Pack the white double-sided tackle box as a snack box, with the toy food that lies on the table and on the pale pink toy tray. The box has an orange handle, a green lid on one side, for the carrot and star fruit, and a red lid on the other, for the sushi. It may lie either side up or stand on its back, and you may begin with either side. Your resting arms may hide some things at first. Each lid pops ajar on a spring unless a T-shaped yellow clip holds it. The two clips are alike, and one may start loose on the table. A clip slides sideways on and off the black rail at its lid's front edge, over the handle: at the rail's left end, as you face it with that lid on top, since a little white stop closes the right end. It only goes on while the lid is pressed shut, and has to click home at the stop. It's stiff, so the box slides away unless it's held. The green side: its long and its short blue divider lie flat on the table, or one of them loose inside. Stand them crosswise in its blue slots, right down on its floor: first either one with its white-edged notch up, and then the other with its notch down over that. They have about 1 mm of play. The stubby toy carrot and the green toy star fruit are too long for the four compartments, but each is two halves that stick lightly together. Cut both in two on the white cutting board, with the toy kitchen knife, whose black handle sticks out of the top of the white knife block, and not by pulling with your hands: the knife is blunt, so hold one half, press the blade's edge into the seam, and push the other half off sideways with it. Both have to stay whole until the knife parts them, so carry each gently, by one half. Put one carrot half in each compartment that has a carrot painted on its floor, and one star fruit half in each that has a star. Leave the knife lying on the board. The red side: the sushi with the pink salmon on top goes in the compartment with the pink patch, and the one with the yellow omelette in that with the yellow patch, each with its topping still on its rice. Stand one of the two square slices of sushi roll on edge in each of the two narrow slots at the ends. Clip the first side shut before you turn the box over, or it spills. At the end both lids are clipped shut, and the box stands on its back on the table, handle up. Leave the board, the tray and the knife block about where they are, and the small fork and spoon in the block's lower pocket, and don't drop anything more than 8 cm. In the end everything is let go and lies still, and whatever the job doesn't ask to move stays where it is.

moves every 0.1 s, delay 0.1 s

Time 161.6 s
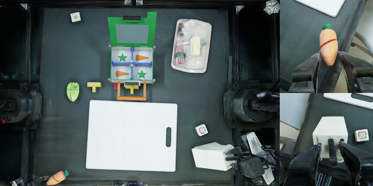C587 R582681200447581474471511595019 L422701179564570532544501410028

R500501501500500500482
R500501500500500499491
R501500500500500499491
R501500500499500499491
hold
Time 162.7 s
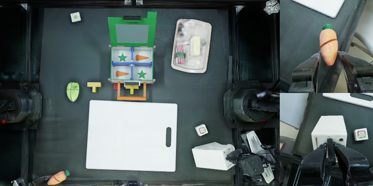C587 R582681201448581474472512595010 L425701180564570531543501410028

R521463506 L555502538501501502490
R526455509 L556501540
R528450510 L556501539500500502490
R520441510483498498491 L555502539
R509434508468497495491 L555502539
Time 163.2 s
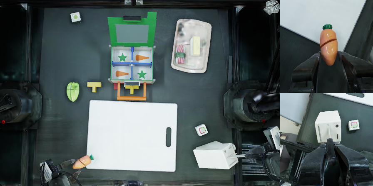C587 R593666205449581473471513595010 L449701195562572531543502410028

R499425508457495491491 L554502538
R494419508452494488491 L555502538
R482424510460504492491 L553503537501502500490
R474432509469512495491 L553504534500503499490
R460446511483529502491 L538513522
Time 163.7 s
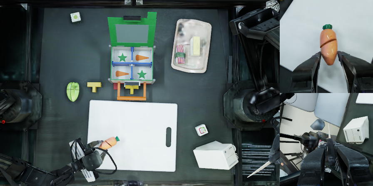C587 R591636209458558430474566570010 L474701212562572530542502409028

R452455512493539506491 L523520511
R443469511505549509491 L509522502
R459482505507534507491 L503514498
R453488505511538506491 L501513499
R442489505513541506491 L501510501
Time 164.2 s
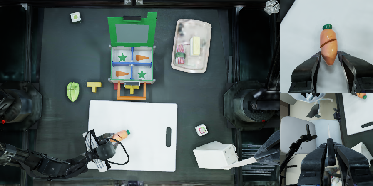C587 R572623214422550462509569572010 L482707216564572529540501408028

R428492507518546506491 L499508501
R422495510516542505491 L499506501
R422494509514537505491 L499505501
R426500507512529505491 L499505501
R430504506512524505491 L499505502
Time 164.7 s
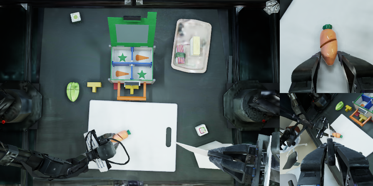C587 R542623218416547526551552568010 L482708216564572529540501408028

R438516505513517504491 L499503501
R444525504514513503491 L499502501
R452540501516508500491 L499502501
R458550500518506498491 L499502501
R464560498519502496491 L499502501
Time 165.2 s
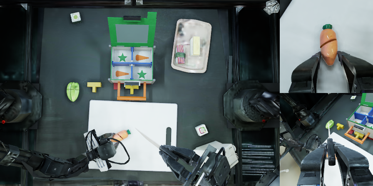C587 R517638219425538554566536566010 L482709216564572529540501408028

R468567497520500495491 L499502501
R469569497519499495491
R469569497517498495491
R469568497515497496491
R469565496512497497491
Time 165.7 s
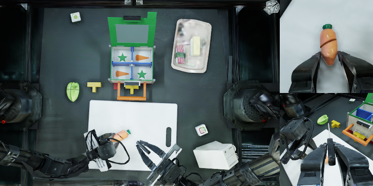C587 R503672218429529564568508573010 L482709216563572529540501408028

R475549494507497499491
R481535493504498501491 L499501501
R486522491501499503491
R488516491499500504491
R491504493498500504491
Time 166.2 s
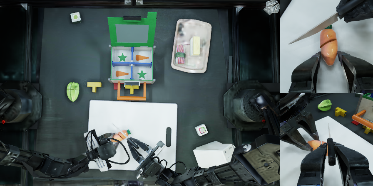C587 R495697216429527565566496575010 L482709216563572529540501408028

R493493495498500504491
R495487497498500505491
R496487498498500504491
R496487498498500504491
R496486497499500504491
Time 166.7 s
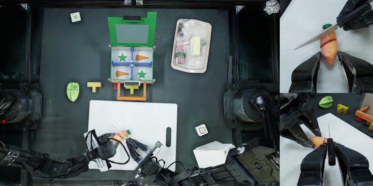C587 R494700215429527565566496575010 L482709216563572529540501408028

R497487498498500504491
R498490499
R499492499
R499496500
R500497500
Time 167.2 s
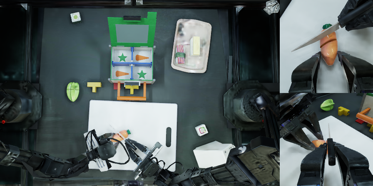C587 R493697215428525564566499575010 L482709216563572529540501408028

hold
hold
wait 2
R499503498501500499491
R497504497502500500491
R497505496
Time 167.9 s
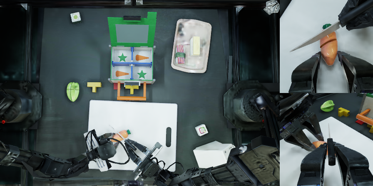C587 R493696215427525564566500575010 L482709216563572529540501408028

R498509497
R497511495503499499491
R498510496503499498491
R499507497502499498491
R500506497
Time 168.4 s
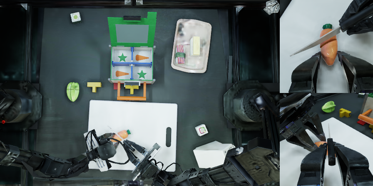C587 R492697214427523565567500575010 L482709216563572529540501408028

R500508497
R501510498
R501511498
R501511498
R501511498
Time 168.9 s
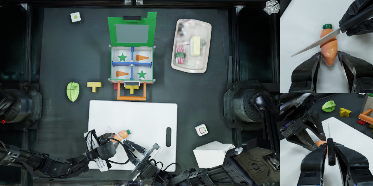C587 R492698214428523565566499575010 L482709216563572529540501408028

R501512498
R500512498
R500511498
R500511497
R501512498
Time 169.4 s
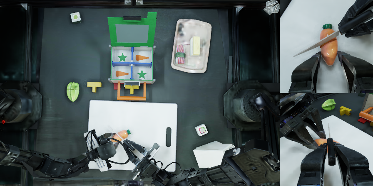C587 R492700214428523565566499575010 L482709216563572529540501408028

R501512498
R501512498
R501512498
R501512498
R500500500500500500491
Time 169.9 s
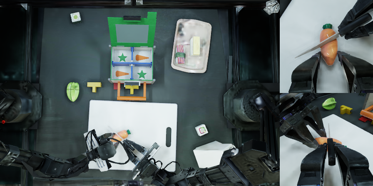C587 R491701214427523565566499575010 L482709216563572529540501408028

R500500500
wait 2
R501501500
hold
R502502500
R502502500501499499491
R503503500
R503503500
R504505500
R504506500
R505506502
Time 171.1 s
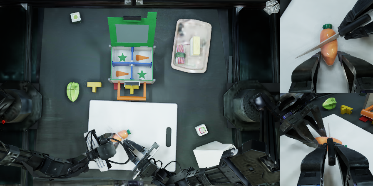C587 R491701214427522564566499575010 L482709216563572529540501408028

R505507504
R508507505
R509506507
R510504509
R511504510501501497491
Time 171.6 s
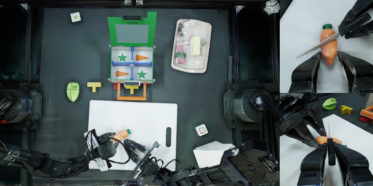C587 R492701214426522563565500576010 L482709217563572529541502409028

R511503510501501497491 L499501498
R511503510 L499501498
R509505509 L498501497
R507507507501501497491 L499500497
R506508507501501497491 L499500497
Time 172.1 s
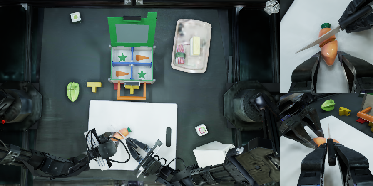C587 R494700215425522563564500577010 L482709217563572530541502409028

R506509506501501497491 L499499497
R505508506501502497491 L499500497
R505508506501502498491 L499500497
R505508506501502498491 L499500497
R505508506501502498491 L499500497
R504507505 L498501497
R504507505 L499500498
R504507505 L499500497
R503503505 L499500497
R502499505501501498491 L499500497
R500495503 L499500497
R496493499 L499500497
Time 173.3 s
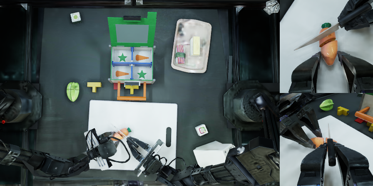C587 R495700217426522564565499576010 L482709217563572530541502409028

R493492494 L499500497
R489492489 L500500497
R491494490 L500500497
R494497494 L500499497
R496499496 L499500498
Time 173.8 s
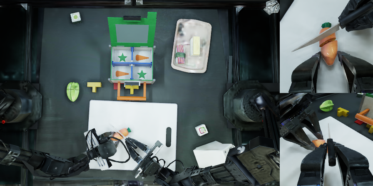C587 R494698216427523565566498575010 L482709217563572530541502409028

R496499496
R496499496
R497500495 L500500498
R497500496 L500500498
R499501498
R499500499
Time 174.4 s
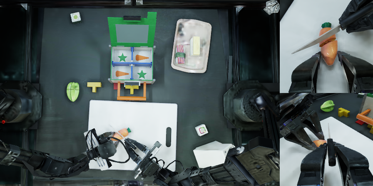C587 R493698215427523564566498575010 L482709217563572530541502409028

hold
hold
L500500498
L500500498
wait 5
R500503498501500499491
R499504496
R499504496
R500502497
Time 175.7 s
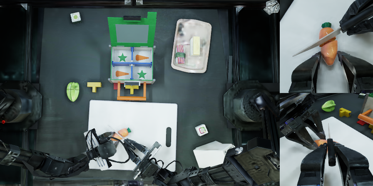C587 R492698215427523564565497576010 L482709217563572530541502409028

R501500498
R502502498
R502504497
R501505498
R501505499
R501505499
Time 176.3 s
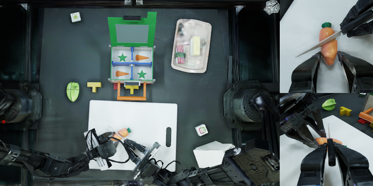C587 R492700214427523564565496576010 L482709217563572530541502409028

R501505499
R501505500
R501504500
R503503501
R504503504
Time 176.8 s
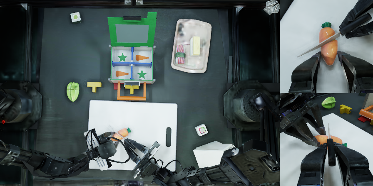C587 R492702214427523564565496576010 L482709217563572530541502409028

R506503506
R507502508
R507503508
R508501509
R507498509
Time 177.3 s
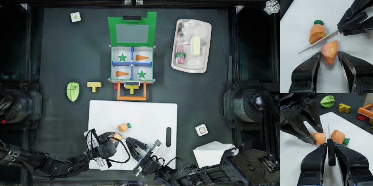C587 R494704216427523564565496576010 L482709217563572530541502409028

R506496508
R504496506
R502496505
R501497504
R501497503
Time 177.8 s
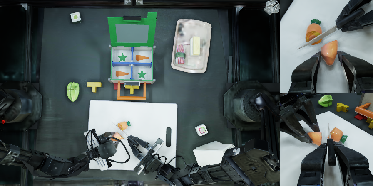C587 R496704217427523564565496576010 L482709217563572530541502409028

R501496504
R501497503
R500499502
hold
hold
hold
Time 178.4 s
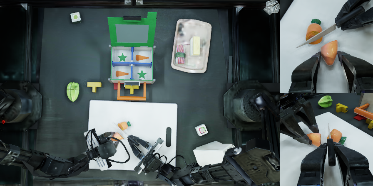C587 R496703217426523564565497576010 L482709217563572530541502409028

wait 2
R502484501
R504469501
R520468505
R535475508
R547484510 L496487495
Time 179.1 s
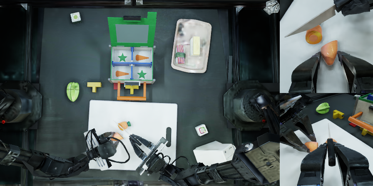C587 R499694220427523565566498575010 L482709217563572530541502409028

R553488508 L494473491
R556490510 L495462498505504503490
R556490511501499498491 L502455508510506504490
R554491511 L508455523515509509490
R550492510 L511457532518512513490
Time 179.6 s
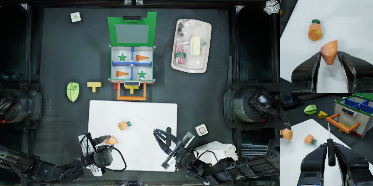C587 R522687225427523564565498576010 L478700216560574531530515406028

R532497506 L513457539518513516490
R515501501 L513457540517513517490
R505503500 L512457540514515518490
R503504500 L511458539511516519490
R501503498 L511460541509517520490
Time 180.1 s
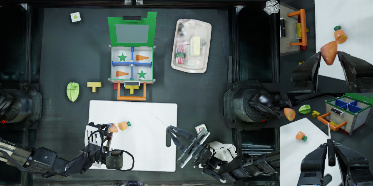C587 R532685227427523564565498576010 L480686230546580538493547412028

R501503498 L512462542507518520490
R501502499 L511467543505520521490
L511469543503521520490
L510473544500522520490
L510478545498523521490
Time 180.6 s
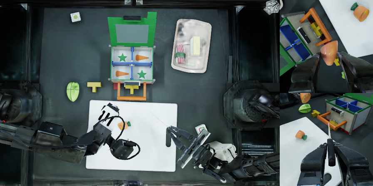C587 R532685227427523564565496576010 L483676246528590535444544430028

L511485546495526520490
L510490548493527520490
L510495549491528517490
L509498549489529516490
L510500548486530512490
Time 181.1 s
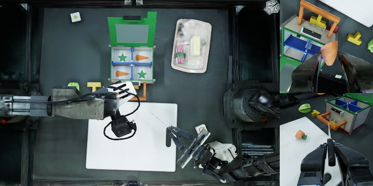C587 R532685227427523564565496576010 L486674264508598519407514467028

L509500548484530509490
L507505538488521504490
L505509528492513501490
L505504514496506499490
L505497509498501498490
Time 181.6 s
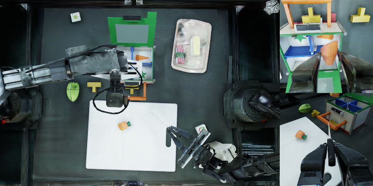C587 R532685227427523564565496576010 L488680278498600501400498503028

L504492507499499497490
L503492508500499497490
L503491509500499497490
L502492509
L502492508
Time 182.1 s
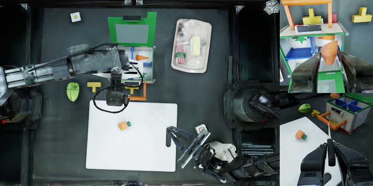C587 R532685227427523564565496576010 L489680278498600499400498505028

L501494504
L500495501
L500496500
L500497500
L500498500
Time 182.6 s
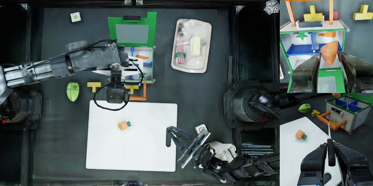C587 R532685227427523564565496576010 L489679280500600499400500504028

hold
hold
hold
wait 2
L499508501
L498517503
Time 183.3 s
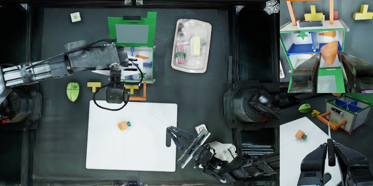C587 R532685227427523564565496576010 L489678280500600499400500504028

L498526503
L498530502
L498534501
L497538500
L497535500
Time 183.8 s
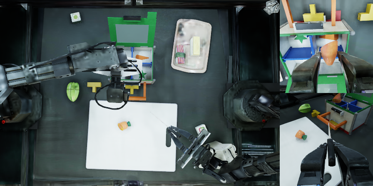C587 R532685227427523564565496576010 L490686281502600500400502504028

L497530500
L497522500
L497514501
L497511501
L496510500
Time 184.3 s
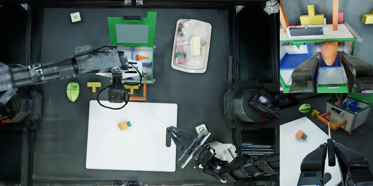C587 R532685227427523564565496576010 L490693281502600500400502504028

L496509501
L496510500
L497507500
L498504500
L499502500
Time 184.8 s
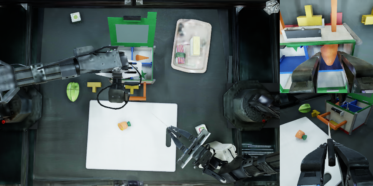C587 R532685227427523564565496576010 L489695281500600499400500504028

hold
hold
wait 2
L500500500500500500514
L500500500500500500507
hold
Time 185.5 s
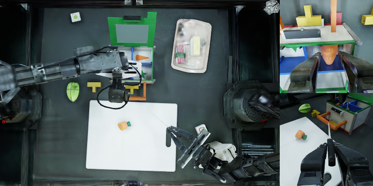C587 R532685227427523564565496576010 L489695281500600499400500504033

hold
hold
hold
hold
hold
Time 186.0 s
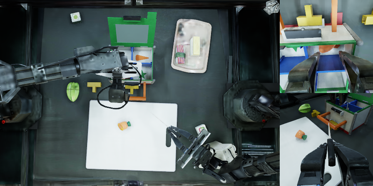C587 R532685227427523564565496576010 L489695281500600500400500504034

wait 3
L500483500
L500466500
L502456487501508498500
L504452473501515495500
L505462448502529493509
